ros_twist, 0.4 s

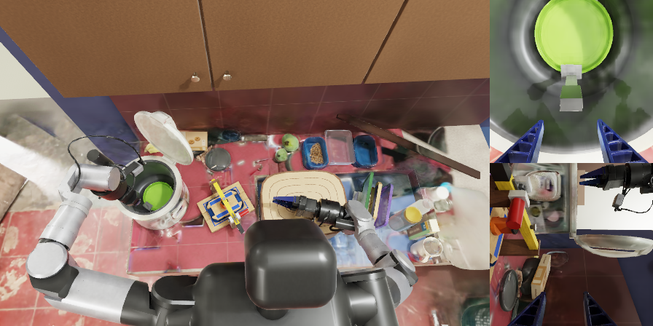R 351 -76 184, 21 98 -1, 0 1 100, 34. L 375 441 228, 12 -9 -99, -59 -81 0, 49. Camera 8 49 1307, 41 -2 -91, -5 -100 -1

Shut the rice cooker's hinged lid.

right_twist: {linear: {x: 0.000, y: 0.000, z: 0.000}, angular: {x: 0.00, y: 0.00, z: 0.00}}
right_gripper: {position: 0.034}
left_twist: {linear: {x: -0.004, y: 0.002, z: 0.031}, angular: {x: 0.00, y: 0.00, z: 0.00}}
left_gripper: {position: 0.050}
